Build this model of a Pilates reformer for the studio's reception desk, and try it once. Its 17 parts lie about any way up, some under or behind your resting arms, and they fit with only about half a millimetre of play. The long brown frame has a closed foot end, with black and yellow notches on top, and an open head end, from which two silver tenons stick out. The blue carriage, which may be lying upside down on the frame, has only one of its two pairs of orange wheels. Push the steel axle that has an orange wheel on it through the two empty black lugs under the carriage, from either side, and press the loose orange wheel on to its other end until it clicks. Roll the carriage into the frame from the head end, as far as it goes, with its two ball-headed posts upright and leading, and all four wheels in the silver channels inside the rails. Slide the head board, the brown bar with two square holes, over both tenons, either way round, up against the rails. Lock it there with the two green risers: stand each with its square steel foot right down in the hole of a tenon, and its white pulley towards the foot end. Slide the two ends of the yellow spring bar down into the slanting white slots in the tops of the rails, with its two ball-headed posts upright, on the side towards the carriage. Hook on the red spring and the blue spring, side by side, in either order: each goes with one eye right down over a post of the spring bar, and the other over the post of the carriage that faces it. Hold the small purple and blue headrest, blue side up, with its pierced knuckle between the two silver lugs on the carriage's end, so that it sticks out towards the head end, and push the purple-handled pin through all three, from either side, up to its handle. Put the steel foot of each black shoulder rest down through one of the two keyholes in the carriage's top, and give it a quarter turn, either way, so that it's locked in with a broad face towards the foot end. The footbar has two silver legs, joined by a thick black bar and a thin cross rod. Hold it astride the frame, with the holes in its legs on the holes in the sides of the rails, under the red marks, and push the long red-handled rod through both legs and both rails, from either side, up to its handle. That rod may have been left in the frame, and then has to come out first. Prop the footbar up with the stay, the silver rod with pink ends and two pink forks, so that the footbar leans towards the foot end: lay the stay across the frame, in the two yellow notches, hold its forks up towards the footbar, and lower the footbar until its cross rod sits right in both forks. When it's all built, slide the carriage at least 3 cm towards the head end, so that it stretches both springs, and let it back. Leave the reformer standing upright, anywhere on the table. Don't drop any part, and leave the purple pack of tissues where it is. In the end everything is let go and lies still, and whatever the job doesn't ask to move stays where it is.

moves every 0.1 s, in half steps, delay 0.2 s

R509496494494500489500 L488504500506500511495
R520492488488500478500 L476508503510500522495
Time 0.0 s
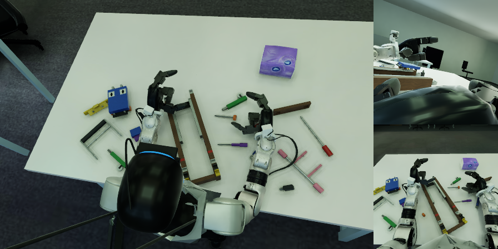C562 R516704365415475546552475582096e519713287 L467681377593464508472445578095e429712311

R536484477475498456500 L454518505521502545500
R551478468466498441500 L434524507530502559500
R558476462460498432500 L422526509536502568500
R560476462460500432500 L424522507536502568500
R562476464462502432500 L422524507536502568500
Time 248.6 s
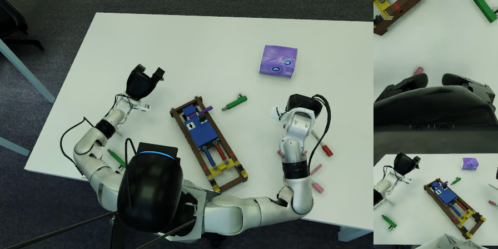C562 R550693344474596506520499598019e544684284 L457690387544555571581441496022e402680323

R507498497500502498505 L584496419542570529490
R507500497498502498505 L571506413536572530490
R507500497498502498505 L563516406532574530490
R506502497498502500505 L547526403528574531490e510496510
R502500500500502500505 L536534403526574532490e512496510
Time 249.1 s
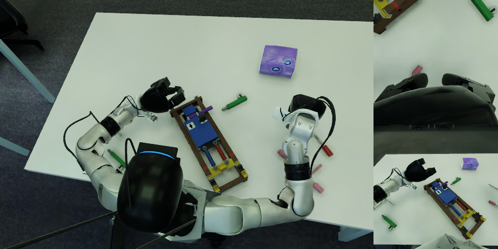C562 R551692343475596507521498598019e544684283 L471694368566550556574470439022e404678326

R500500500500500500505 L523530416522566528490
R500502500500500500505 L513524430517556525490
R500500500500500500505 L505518450510540518490
R500500500500500500505 L503510465506528511490
R500500500500500500505 L504498481505516503490
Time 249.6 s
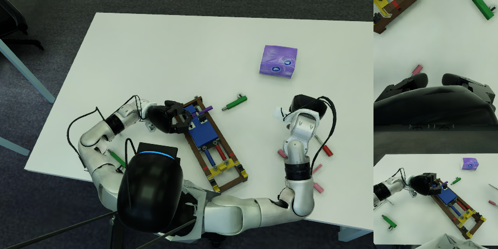C562 R551692343475596507521498598019e544684283 L473704350574560531542494410022e406677328

R500500500500500500505 L504490491504508499490
R500500500500500500505 L504484499
R500500500500500500505 L504482501
R500500500500500500505 L504482501
R500500500500500500505 L502484502
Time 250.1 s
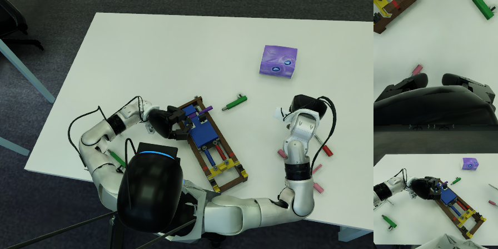C562 R551692343475596507521498598019e544684283 L473706348574562527537496407022e407677328

R500500500500500500505 L502486502
R500500500500500500505 L502488502
R500500500500500500505 L500492502
R500500500500500500505 L500496502
R500500500500500500505
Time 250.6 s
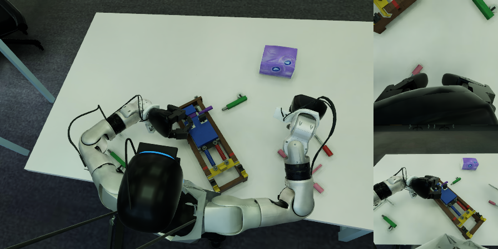C562 R551692343475596507521498598019e544684283 L473704348575561527536496407022e407677328

R500500500500500500505
R500500500500500500505
R500500500500500500505
R500500500500500500505 L500502500
R500500500500500500505 L498502500498498500490
R500500500500500500505 L498504500
R500500500500500500505 L498506500
R500500500500500500505 L498510500
R500500500500500500505 L498510500
R500500500500500500505 L500510500
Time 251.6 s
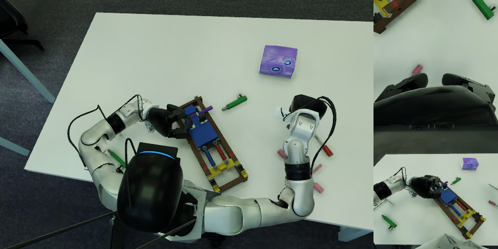C562 R551692343475596507521498598019e544684283 L473704348575561527537496407022e407677328

R500500500500500500505 L500512498
R500500500500500500505 L500514498
R500500500500500500505 L498514498
R500500500500500500505 L498514500
R500500500500500500505 L498514500
